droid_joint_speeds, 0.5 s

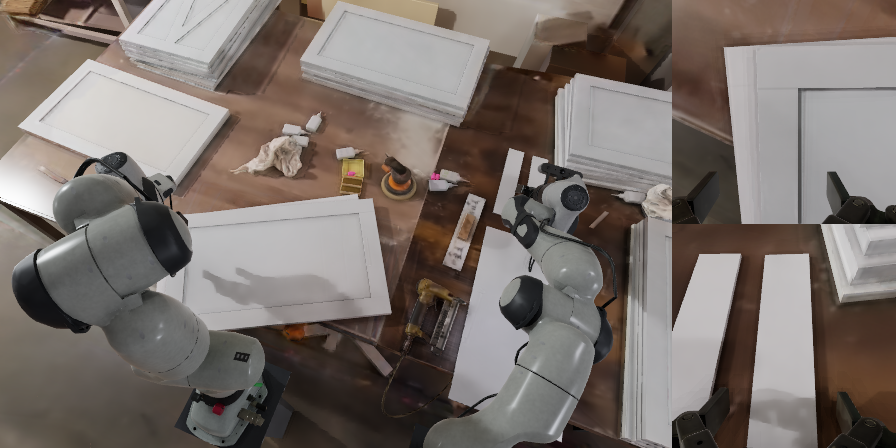R joints -13 74 10 -57 -6 164 -8, 898 -382 11, 57 1 -82, 1 -100 0, 88. L joints 16 0 35 -147 1 146 23, 283 637 127, 0 0 -100, 45 -89 0, 88. Camera -43 -15 1203, 44 17 -88, 36 -93 0

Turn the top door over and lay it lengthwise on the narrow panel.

[0.00, -0.29, -0.02, -0.28, -0.01, -0.02, 0.04, 0.00, 0.00, 0.00, 0.00, 0.00, 0.00, 0.00, 0.00, 0.00]
